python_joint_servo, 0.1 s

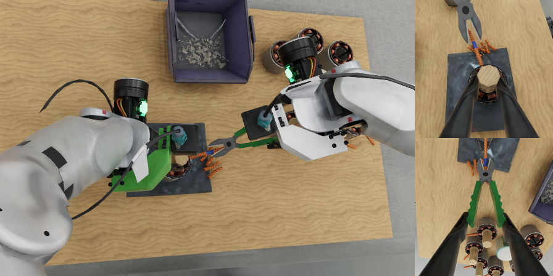R joints -85 -37 94 2 66 41 57, 282 -84 139, -3 17 -98, 98 21 0, 36. L joints -76 23 -117 28 -51 -31 -17, 259 17 73, -9 -79 -60, -99 11 0, 18. Camera 161 202 712, 18 -33 -93, -10 -94 32
right.servo_j([-1.492, -0.647, 1.641, 0.032, 1.148, 0.718, 1.003])
right.gripper.move(0.036)
left.servo_j([-1.320, 0.410, -2.035, 0.480, -0.887, -0.535, -0.303])
left.gripper.move(0.018)

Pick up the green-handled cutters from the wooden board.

right.servo_j([-1.496, -0.647, 1.645, 0.031, 1.148, 0.716, 0.999])
right.gripper.move(0.033)
left.servo_j([-1.315, 0.411, -2.040, 0.483, -0.885, -0.533, -0.299])
left.gripper.move(0.007)
